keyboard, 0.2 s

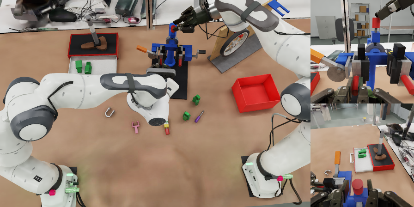R 89 838 770, -82 56 6, 8 0 100, 38. L 21 954 645, 7 25 96, 100 0 -7, 13. Camera 1267, -1 91 41, 100 1 0

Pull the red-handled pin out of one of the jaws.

R> d16 r13 s16 k1 q1 l2 x1 L> s9 x13
